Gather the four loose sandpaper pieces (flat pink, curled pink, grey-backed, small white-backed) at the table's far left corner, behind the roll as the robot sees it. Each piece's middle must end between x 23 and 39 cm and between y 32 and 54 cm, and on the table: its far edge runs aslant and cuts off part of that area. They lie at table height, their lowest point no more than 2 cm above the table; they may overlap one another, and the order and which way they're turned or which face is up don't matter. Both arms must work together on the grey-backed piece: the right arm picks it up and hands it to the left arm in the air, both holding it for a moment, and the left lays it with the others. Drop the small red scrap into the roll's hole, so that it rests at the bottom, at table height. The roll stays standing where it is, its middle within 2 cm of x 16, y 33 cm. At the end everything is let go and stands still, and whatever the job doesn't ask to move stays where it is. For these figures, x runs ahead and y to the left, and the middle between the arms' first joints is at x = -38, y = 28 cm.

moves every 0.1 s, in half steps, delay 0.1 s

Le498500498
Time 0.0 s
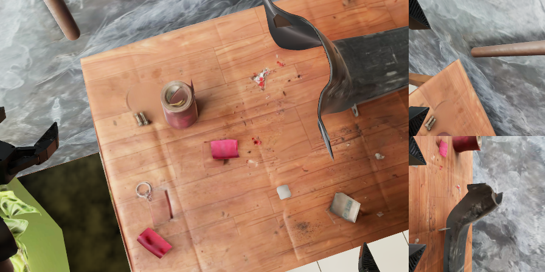C573 R584697271471526592595499530103e578651134 L423698321524557579596498473104e433693203

L503500497e494500493
L505502495500500502500e487498486
L510504492501502504500e479498478
L516506486499504506500e474496473
L522508481499504506500e469494468
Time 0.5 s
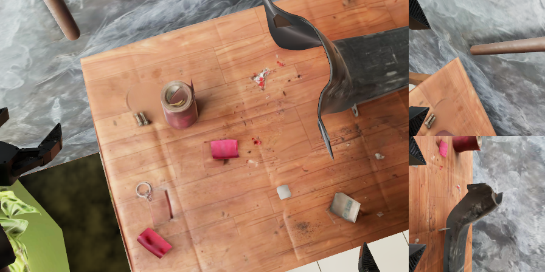C573 R584697271471526592595499530103e578651134 L425698321524556579596499472104e430692200

L531512475497506507500e463490463
L538520465495508507500e461488459
L545522460493508508500e458484456
L553528450491510508500e456480456
L559532440490512508500e453476455
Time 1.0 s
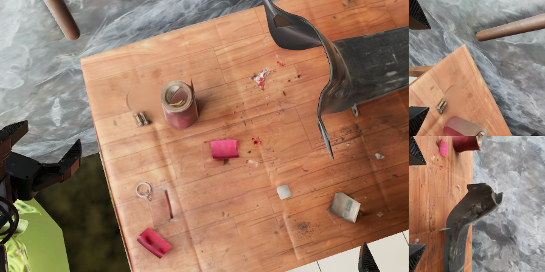C573 R584697271471526592595499530103e578651134 L435702313525559577594503466104e421689191

L565538429488514509500e453474455
L566540418486516509500e454470457
L568542408483516508500e454468459
L565540400483516508500e455466463
L559538395484518510500e458464466
